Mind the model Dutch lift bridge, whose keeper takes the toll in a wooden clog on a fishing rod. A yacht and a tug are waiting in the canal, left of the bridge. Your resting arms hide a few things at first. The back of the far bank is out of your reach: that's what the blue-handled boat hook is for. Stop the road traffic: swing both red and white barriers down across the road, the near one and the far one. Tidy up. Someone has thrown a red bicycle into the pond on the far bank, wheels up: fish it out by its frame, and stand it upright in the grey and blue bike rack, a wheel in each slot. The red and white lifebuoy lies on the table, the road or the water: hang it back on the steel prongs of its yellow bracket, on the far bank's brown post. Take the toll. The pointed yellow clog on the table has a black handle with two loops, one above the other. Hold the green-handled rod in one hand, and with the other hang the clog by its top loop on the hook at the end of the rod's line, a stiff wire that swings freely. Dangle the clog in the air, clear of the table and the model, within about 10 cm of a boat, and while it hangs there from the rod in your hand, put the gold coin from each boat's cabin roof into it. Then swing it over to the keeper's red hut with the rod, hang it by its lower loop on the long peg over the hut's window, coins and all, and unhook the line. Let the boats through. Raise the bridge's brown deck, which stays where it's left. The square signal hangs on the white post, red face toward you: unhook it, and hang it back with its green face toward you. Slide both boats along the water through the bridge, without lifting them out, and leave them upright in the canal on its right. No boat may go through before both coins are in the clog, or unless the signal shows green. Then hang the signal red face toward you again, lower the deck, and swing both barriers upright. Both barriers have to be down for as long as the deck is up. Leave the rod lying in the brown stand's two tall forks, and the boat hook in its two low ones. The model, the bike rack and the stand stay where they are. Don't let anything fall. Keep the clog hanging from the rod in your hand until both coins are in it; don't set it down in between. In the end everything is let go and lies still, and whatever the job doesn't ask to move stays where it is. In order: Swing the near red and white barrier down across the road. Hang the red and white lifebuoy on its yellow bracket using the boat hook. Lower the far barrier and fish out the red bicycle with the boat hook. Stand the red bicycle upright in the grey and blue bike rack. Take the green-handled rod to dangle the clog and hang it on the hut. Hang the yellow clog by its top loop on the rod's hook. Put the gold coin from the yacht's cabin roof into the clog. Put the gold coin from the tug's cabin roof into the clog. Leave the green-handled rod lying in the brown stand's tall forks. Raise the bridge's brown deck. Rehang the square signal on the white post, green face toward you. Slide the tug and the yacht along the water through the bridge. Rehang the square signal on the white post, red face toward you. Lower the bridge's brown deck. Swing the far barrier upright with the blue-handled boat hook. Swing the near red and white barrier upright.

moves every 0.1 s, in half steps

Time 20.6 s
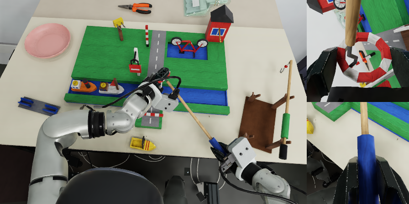C566 R544644282450553568580498560018e561617205 L506633334542544579456587475062e446610283

R500484502
R500486502
R498490502
R498496502
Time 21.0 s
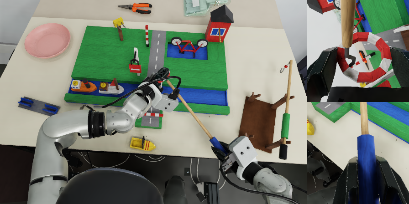C566 R544643282450554568580499560018e561616206 L506633334542544579456587475062e446610283

hold
hold
hold
L500502500500500500525
L500500500500500500525
